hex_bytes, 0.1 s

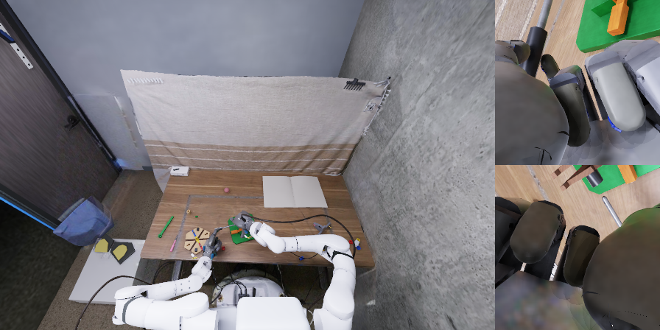R -30 1096 501, -7 99 7, 43 9 -90, 92, tips -25 -114 238, -28 -220 239, 4 -138 136, 28 -137 128, 36 -151 114. L -165 1181 529, 56 -17 81, -6 97 24, 14, tips -50 156 218, -49 177 219, -24 140 124, -1 144 121, 16 150 113. Camera 1317, 1 74 67, 100 -1 0

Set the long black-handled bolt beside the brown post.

80080080080080080000580080080080080080080080080080080080080080080081580081F800800800FFF800800800800800800800800800800800800800800800
